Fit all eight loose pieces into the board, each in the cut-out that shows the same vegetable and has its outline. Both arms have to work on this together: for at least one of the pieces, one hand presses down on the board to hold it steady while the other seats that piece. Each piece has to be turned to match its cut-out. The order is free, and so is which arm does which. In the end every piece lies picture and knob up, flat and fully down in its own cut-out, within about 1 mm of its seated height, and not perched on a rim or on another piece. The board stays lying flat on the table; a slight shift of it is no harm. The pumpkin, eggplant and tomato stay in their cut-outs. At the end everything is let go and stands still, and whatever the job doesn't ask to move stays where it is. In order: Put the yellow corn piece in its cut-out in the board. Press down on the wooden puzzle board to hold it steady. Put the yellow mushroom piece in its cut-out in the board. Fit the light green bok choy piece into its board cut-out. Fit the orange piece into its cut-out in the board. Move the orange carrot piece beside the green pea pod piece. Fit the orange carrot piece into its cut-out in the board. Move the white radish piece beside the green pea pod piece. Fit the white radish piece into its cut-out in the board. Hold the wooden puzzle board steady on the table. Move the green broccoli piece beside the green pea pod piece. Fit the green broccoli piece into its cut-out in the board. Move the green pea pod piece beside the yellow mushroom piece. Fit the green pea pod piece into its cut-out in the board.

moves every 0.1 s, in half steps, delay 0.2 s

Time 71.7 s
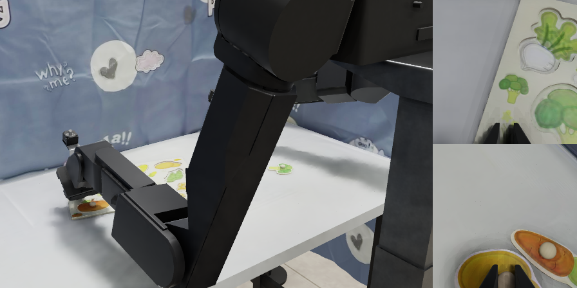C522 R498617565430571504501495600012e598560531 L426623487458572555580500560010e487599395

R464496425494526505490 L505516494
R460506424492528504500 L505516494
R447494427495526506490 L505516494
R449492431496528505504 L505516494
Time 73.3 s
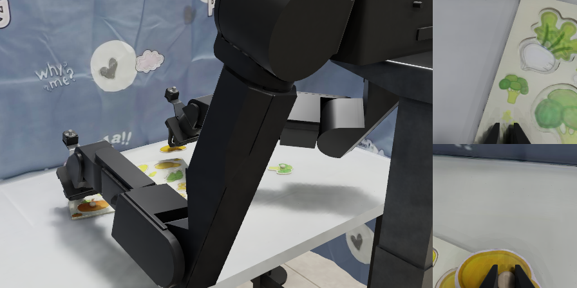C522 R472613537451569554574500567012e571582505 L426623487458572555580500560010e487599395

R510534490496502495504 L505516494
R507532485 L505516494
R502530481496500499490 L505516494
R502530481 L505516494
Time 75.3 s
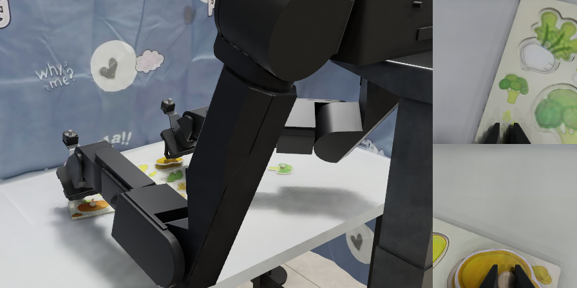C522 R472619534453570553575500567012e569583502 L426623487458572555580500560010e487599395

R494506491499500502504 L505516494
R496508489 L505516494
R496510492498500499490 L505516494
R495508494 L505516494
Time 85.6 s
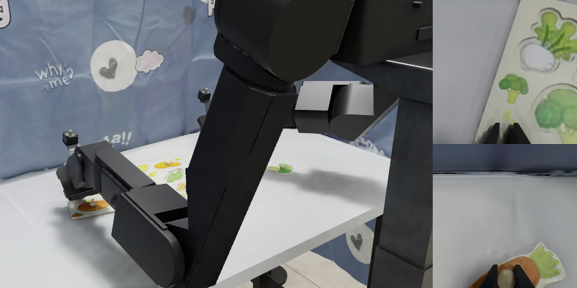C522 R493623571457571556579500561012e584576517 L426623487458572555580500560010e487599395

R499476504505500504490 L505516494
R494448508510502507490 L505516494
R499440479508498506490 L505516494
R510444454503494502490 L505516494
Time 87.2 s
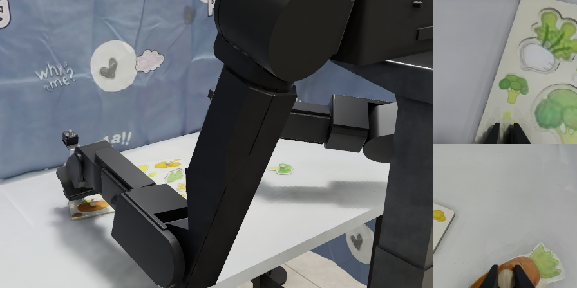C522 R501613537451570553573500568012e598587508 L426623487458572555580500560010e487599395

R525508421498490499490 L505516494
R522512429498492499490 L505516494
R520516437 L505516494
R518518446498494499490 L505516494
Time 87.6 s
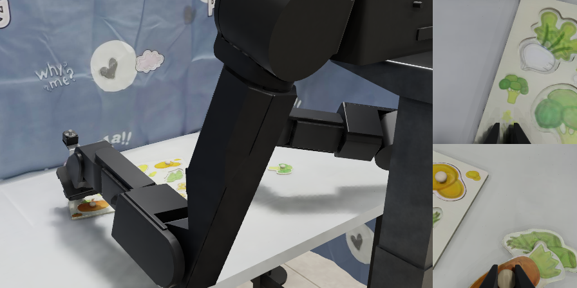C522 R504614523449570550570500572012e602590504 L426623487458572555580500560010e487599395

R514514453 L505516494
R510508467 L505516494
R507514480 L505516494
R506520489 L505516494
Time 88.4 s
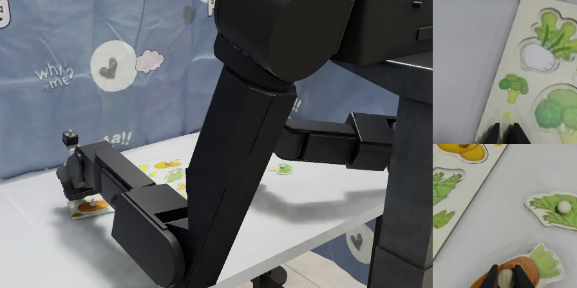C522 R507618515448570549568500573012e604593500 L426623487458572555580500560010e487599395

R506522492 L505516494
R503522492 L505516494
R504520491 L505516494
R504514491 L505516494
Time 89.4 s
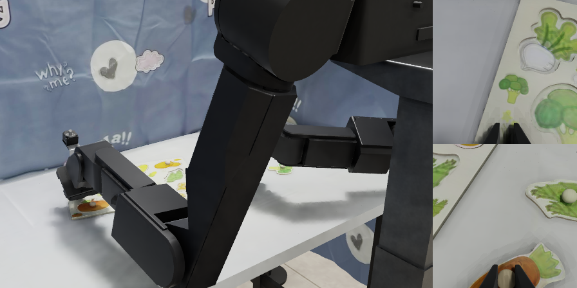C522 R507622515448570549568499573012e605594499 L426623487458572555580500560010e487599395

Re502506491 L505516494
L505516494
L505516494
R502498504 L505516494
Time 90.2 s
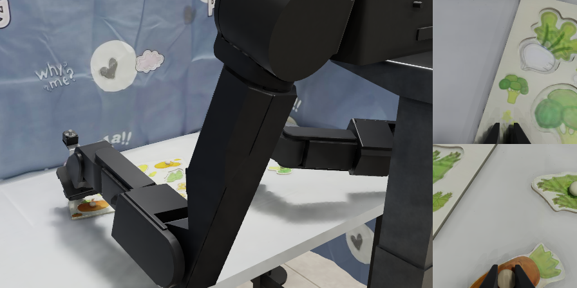C522 R507623514448571548568500573012e605594498 L426623487458572555580500560010e487599395

R499490504503500502506 L491470508504500505500
R495482504 L489450512508500509500
R492468504502500507507 L517438521508508509539
R488456506504498511507 L547432531508516506539
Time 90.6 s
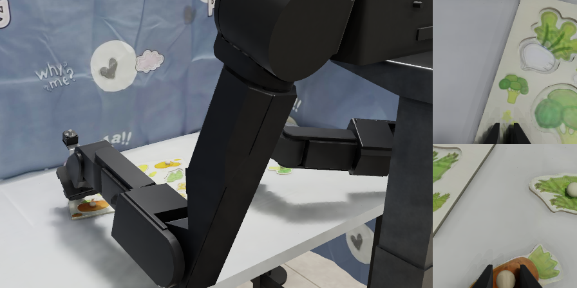C522 R508622514449571548568499573020e605594498 L427622487459573555580500560016e488599394

R490456507506498509500 L544440528510516507525
R498458529504504505523 L549456528508516506506
R506460548503506502522 L564468529506518505500
R512458560503508502513 L575470534508520503500
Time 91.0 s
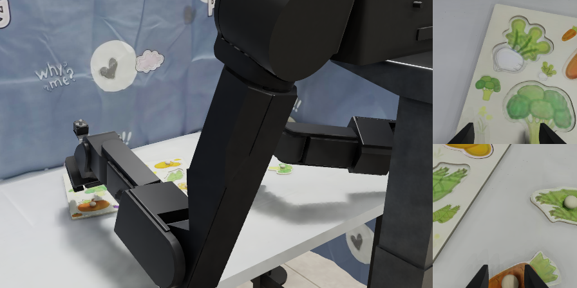C522 R507618514446569549568501573035e605594499 L433617489462572558585501553047e489600394

R516472568502510501500 L578470537508522503500
R515484572499510502500 L576468535508522503500
R517490576500510500500 L573466533508520503500
R523494585503512500500 L576468535509520502500
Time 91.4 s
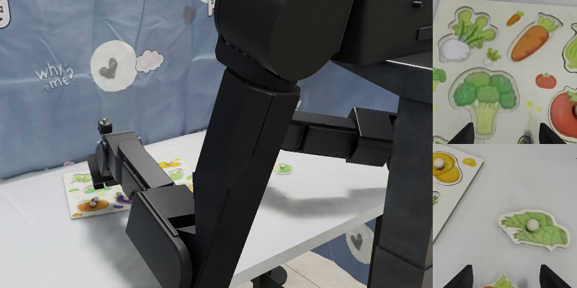C522 R509613526449568552572502569047e607591503 L447618493471572562591501541047e491601393

R521498584501510498500 L578470537509522502500
R522500580500510497500 L576470535508520503500
R521496584501512498500e505488516 L576470533508520503500
R521496584501512498500e503488515 L579468532508522503500
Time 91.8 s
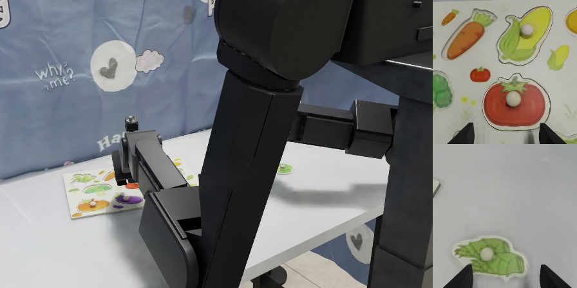C522 R513614540453569555576501565047e609588507 L461618497480573566596500529047e494602393

R522498580498512499500 L574468531508520503500
R521496581500512497500 L573468533509520502500
R525494587501514498500 L576470533507520500500
R523496583501512498500 L574470531506520502500
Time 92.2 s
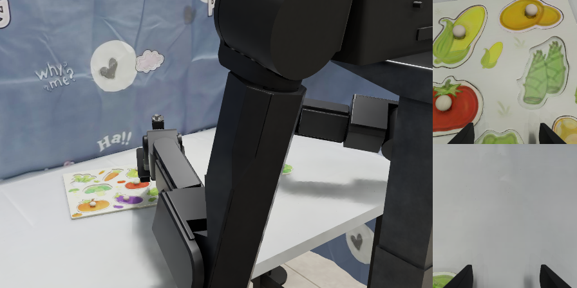C522 R517614554457570558581501559047e610586509 L475618501489573568599500515047e497603394

R524498581500512497500 L576470533509520502500
R525500582498512499500 L577470534509520502500
R523496583500512500500 L574472531506520502500
R525502577500512497500 L570474531509518502500
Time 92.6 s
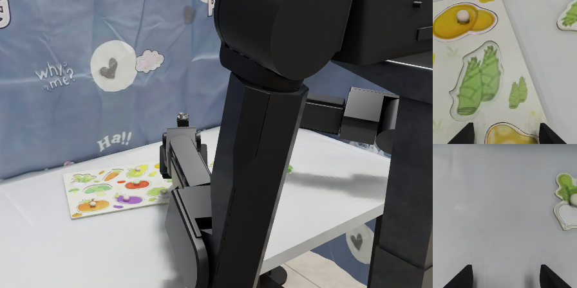C522 R520615568461570560585501553047e609583513 L488619505499573568600499502047e499603397

R522504567500510497500 L557478528509516502500
R519504557498508499500 L547480524506514502500
R515502547500508500500 L540484520504510501500
R512498540500506500500 L531482521506508502500
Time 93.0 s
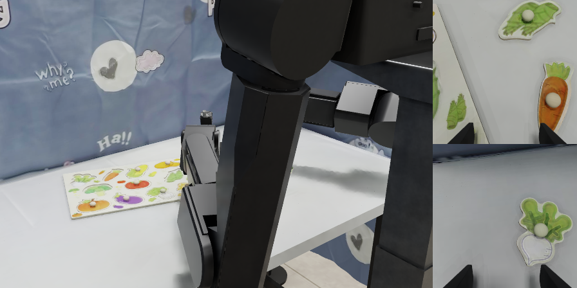C522 R523616579466571562587500549047e607580516 L500619508507573568600499491047e501604399

R510500530 L525482519506506502500e495498514
R506498525 L519484517506502502500e493498512
R507498523 L513482515506502502500
R506496525 L509482514506502502500
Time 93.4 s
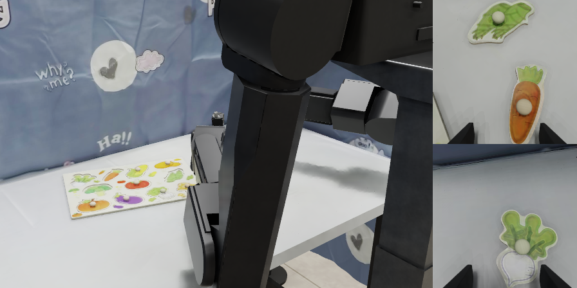C522 R525618584467571562588500547047e607579518 L506620510510573568599499487047e502604400

R506496525 L508482516506500502500
R508496526 L511484516506500502500
R507496520 L512482517506500502500
R506492515e497500500 L509480514
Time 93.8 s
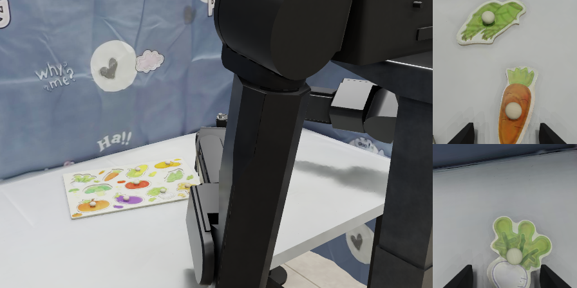C522 R525619587467571562588500547047e606578518 L507621510509573568599499487047e502604401

R503490510 L506480512506502499500e491498508
R501492506 L504480511506500499500e491498506
L500478510506502502500
L496476512508500503500
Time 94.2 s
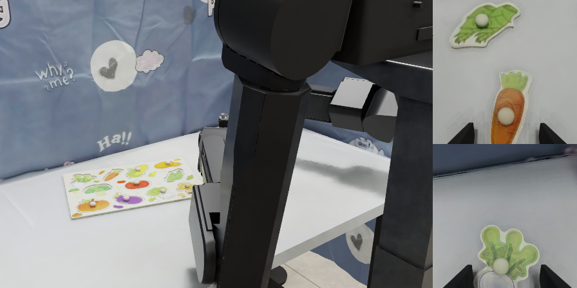C522 R527618590467570563589500546047e606578518 L510621511511573568599498487047e503604401

L494478511506500502500
L497482508
L495482506
L499486504
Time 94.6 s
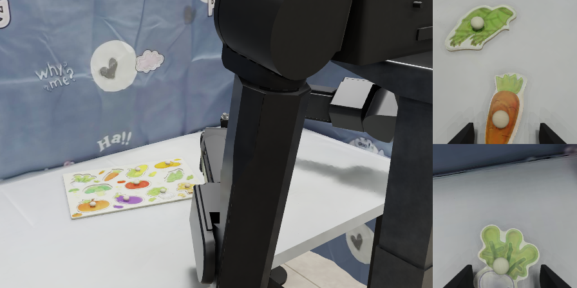C522 R527618589468571563589500546047e606578518 L509620512510572569599499487047e502604402

L500494503
hold
hold
hold
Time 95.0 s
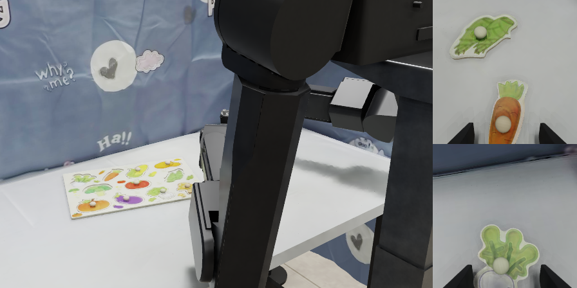C522 R527618589468571563589500546047e606578518 L509619512510571569599499486047e502603403

hold
R490504503 L496502505
R485510503 L493504510500500503500
R483510502 L492506511
R487512500 L494518508
R493514502 L498528503
R496514505 L500530500
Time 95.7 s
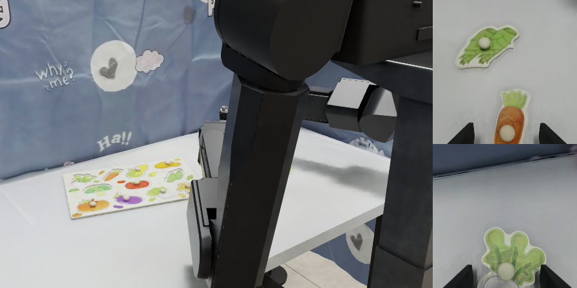C522 R525620590467571563589500546047e604578518 L508618514510570571599500486047e501603404

R495512504500500500483 L500526500496500499484
R493510502500500500483 L500524500496500499484e489496502
R493506500500500500491 L500520500497500500491e489496502
R494502498 L497516498
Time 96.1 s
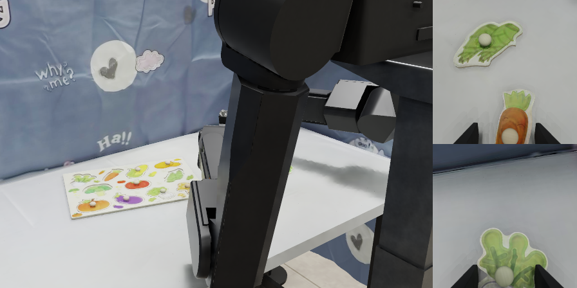C522 R525622591468571563589499546029e603578518 L509620515510570571599499487030e501603404

R494500498 L492516494
R494500498 L492514494
R494500498 L492514494
R494500498 L495512496
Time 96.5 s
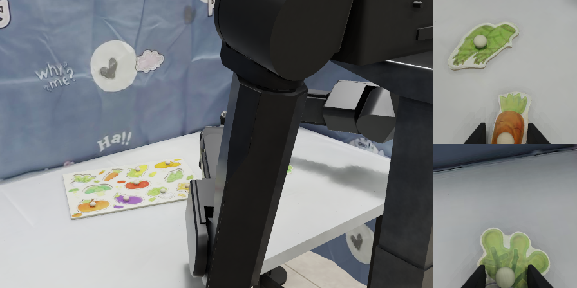C522 R525622591468571563589499546029e603578518 L509621515510570570599500486030e500603404

R494500498 L498506499
R496500499
hold
hold
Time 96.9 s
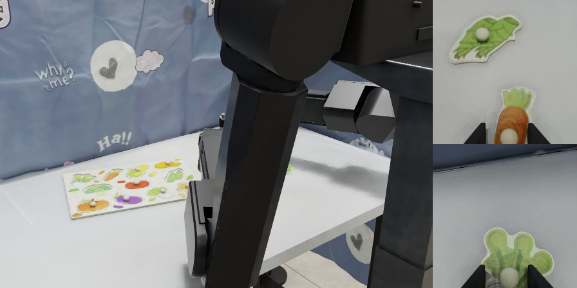C522 R524623591468571563589499546029e602578518 L509622515510571570599500486030e499603404

hold
L498506499497498500500
L500510497
L503508500
L504504498
R500500500500500500477 L504502498498502499478
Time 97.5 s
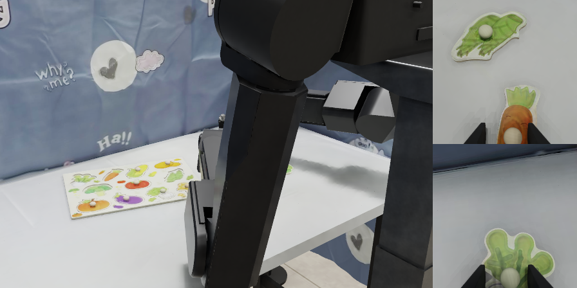C522 R524623591468571563589499546029e602578518 L508623515509572569599501487030e499603404

R500500500500500500477 L504502498498502499478
R500500500500500500489 L503500500501500498488
R500500500500500500495
R500500500500500500495
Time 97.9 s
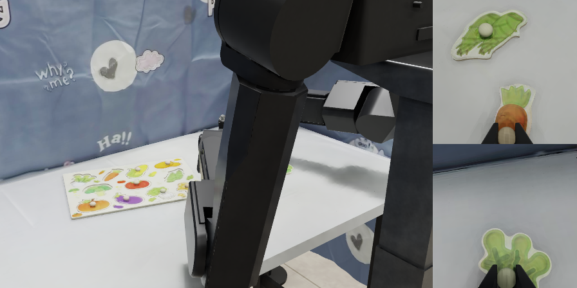C522 R524623591468571563589499546013e602578518 L508623515509572569599501487012e499603404

R500500500500500500495
R498478506505500504490 L501474506506500499504
R496454509508500506490 L500446513513500503500
R493444487506500505490 L475438513512500501500
R488444463 L446440512507500500500
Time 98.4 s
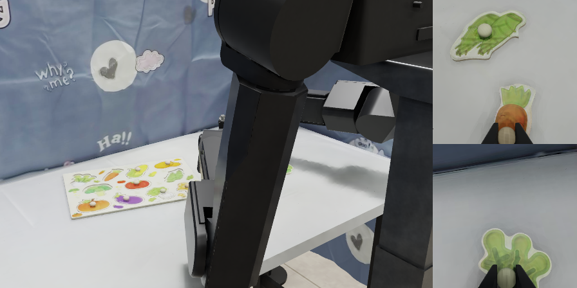C522 R523621591467569564589500546013e602578518 L508621515509571570599500487012e498602404

R492456464506498502490 L432452511505496504500
R494486448 L422470506505496504500
R503508434 L431484505
R495514421498496496490 L414492505500496503500
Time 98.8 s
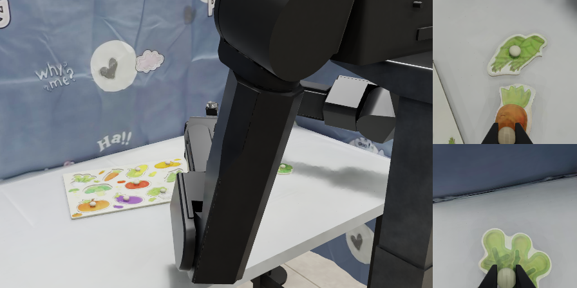C522 R520610585466567566590501545013e603579517 L500614516510569572599500486012e493600405

R494508445 L432496503499494504500
R486500446 L441498505
R490502437 L438498506500500500500
R485512418 L409498504
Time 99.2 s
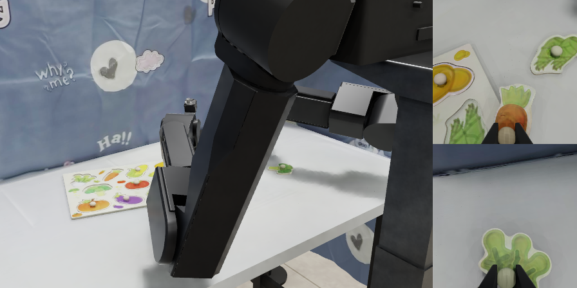C522 R520611576468568566590499544013e604583514 L488614517509569572599501487012e485597406

R489514436 L428494503499494502500
R489508442497498500490 L438500503
R495502441 L441500505
R485508421 L414500505498496503500
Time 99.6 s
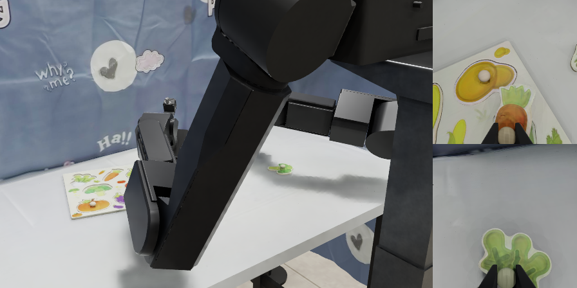C522 R518612565468568566590499544013e603586510 L476614517509569572599500487012e479593406

R487514435496494499490 L429494501498494503500
R490510440 L438496503
R496504442e495524466 L440500507
R491508423e492530458 L412500503
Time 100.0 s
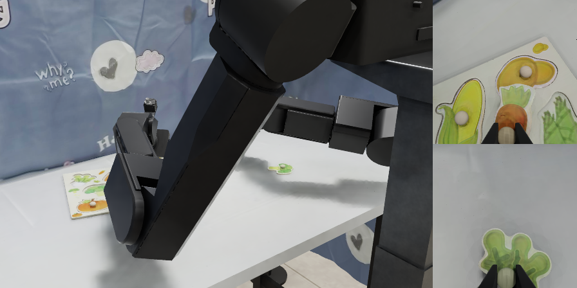C522 R515612554468569565589499545013e601589506 L465614518509570571599500488012e472589407

R490514434493498502490 L432496501499494502500
R490508440 L437504497497494500500
R496502439 L440512500
R489508422498498499490 L420514497
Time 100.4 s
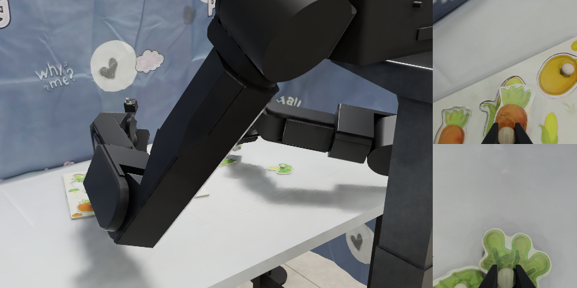C522 R513613544468569565589499545013e599592501 L453615518508570571599501489012e466584409

R483514407494496498490 L432518491
R484510412 L458528486
R488506423 L483534487
R491516426 L490522490
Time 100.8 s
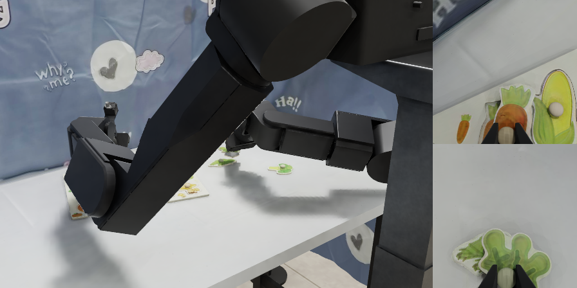C522 R510613530469569565589499545013e596595497 L442618517507570571600500490012e462581410

R494520435 L492508494
R497522445 L496500499
R500520454e499518459
R503516470e501514466
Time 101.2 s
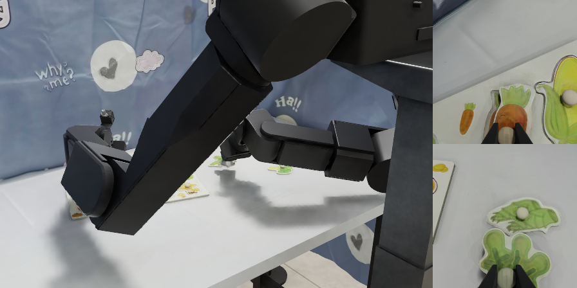C522 R507615518467569564589500546013e593598490 L441620516507571570600500490012e462580410

R507526480
R510526497
R511530498
R512530494
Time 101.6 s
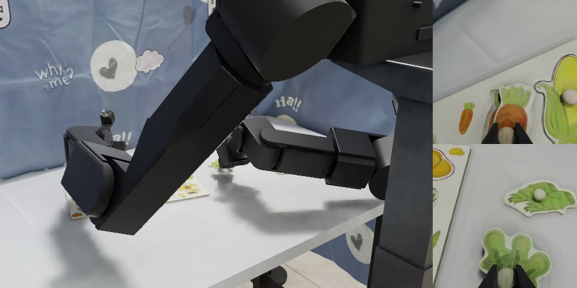C522 R506617515466569564589500546013e592599487 L441621516507571570600500490012e462580410

R510530493
R509522494
R511520496
R509522494
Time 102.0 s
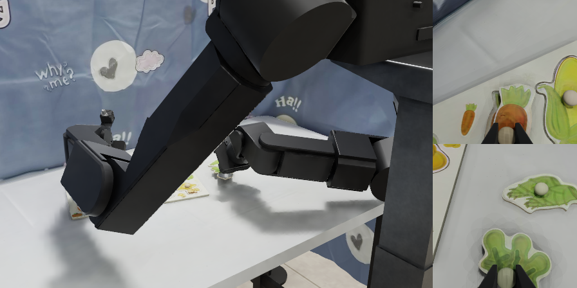C522 R507620515467569564589499546013e593600486 L441620516507571570600500490012e462580410

R510522493
R510518493495502496490
R508512496
R508510496
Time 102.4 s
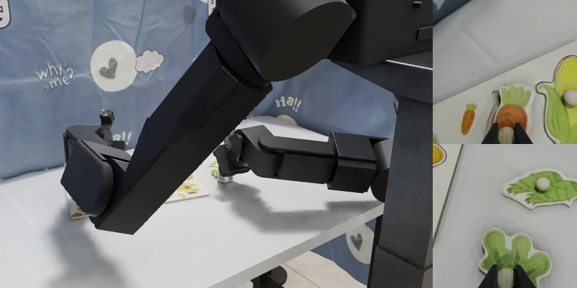C522 R507622515467569564589499546013e593600485 L441620516507571570600500490012e462580410

R508508499
R508506499
R508508496
R505506496
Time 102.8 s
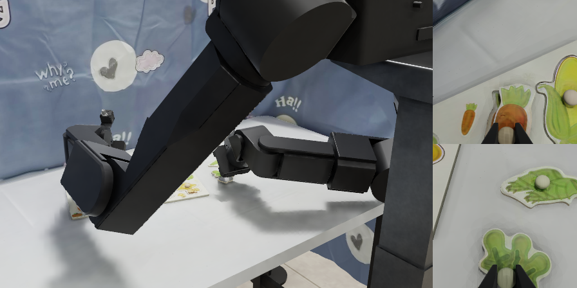C522 R507622515468570564589499546013e593600485 L441620516507571570600500490012e462580410

hold
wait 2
L497504500498498499500
L494510498497496500500
L496510499
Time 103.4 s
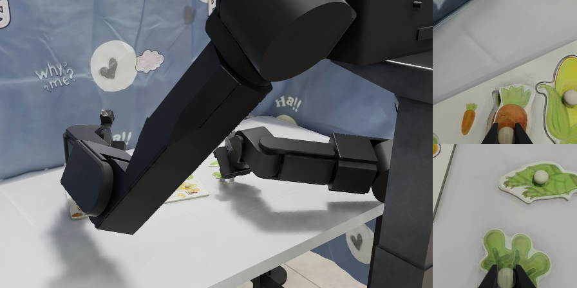C522 R508623515468570564589499546013e593600484 L440620516507571570600500490012e462580410

L501508498
L501508498
L501508498
L500510497
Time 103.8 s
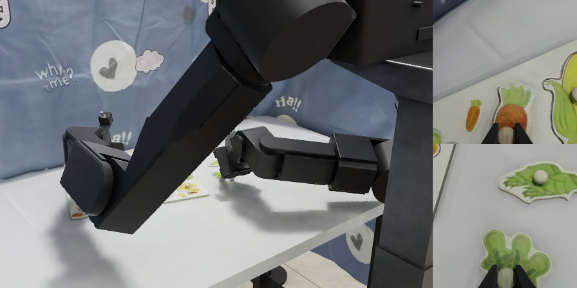C522 R508623515468570563589499546013e593600484 L439621516506571570600501491012e462580410

L501508496
L501506496
L501504498
L501504498
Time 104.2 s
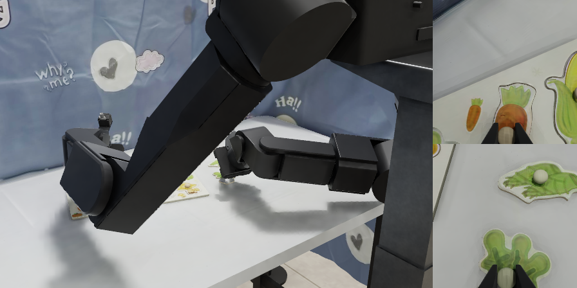C522 R508623515468570563589499546013e593600484 L439622516505571570600501492012e462580410

L501504498
L501504498
L502504497
L501504498
hold
R499496502502500501514 L501502498500500500514
R496492502500500503506 L501502498500500500507
R494482505502500504506 L499492502502500501506
R490470510505500506500 L499484504503500502500
R486454512507500510506 L497468508508500503506
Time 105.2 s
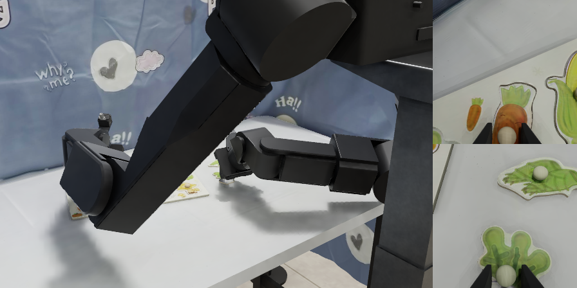C522 R508623514468571563589499546020e593600484 L439622515505571570600501492020e461580410

R482442514509500512506 L496452512511500506506
R510440510506504509526 L527450508509496504526
R538442506505510506523 L558452504506492502524
R539450505505510506513 L573466503507498498514
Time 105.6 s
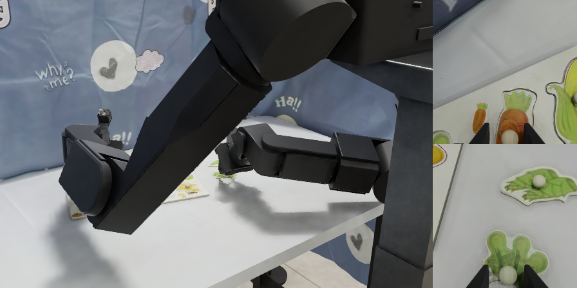C522 R509618514467570564590501544034e594600484 L438617516501570571600504495034e462581408

R548472496502508501500 L584478509508498496500
R560480490500510500500 L587478514508494496500
R568480494500512503500e550518450 L602484512505496496500
R543482500503508502500e534516448 L576488510505500496500
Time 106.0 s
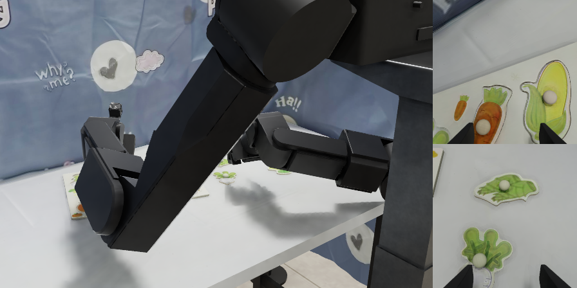C522 R519612512472569567593501537047e599601482 L448615514496570571600505501047e468587405

R545484497499512504500 L573484510508500496500
R545474494502510504500 L572486505504494498500
R559470495501512506500e539512436 L602492505504494495500
R544484496500508503500e528512431 L586492510505500494500
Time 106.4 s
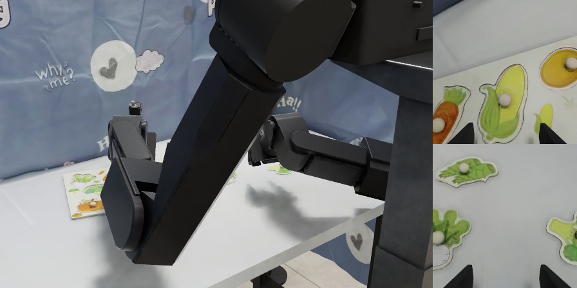C522 R530611511478569569595500531047e608604473 L458615514492571570600505506047e476592404

R549486495496514505500 L578486509506500495500
R546474495501512506500 L573486503504494498500
R562468502504514505500e529502432 L599488502504494495500
R545484497502508501500e519502426 L586492505505500494500
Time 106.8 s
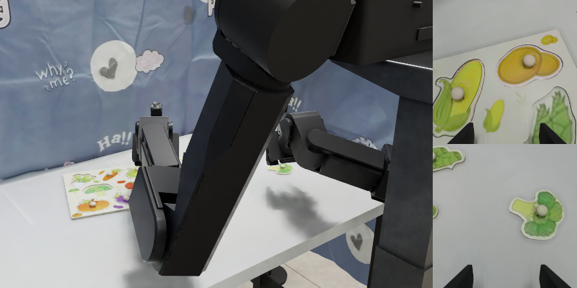C522 R540610509483570569597500524047e614605461 L470615513489571570599505511047e485597404

R548486494498514503500 L575486507506498495500
R545478497502512504500 L569486502504492498500
R563474500505514504500e528492443 L599490502505494494500
R545486497502510501500e518494441 L585490507504500491500
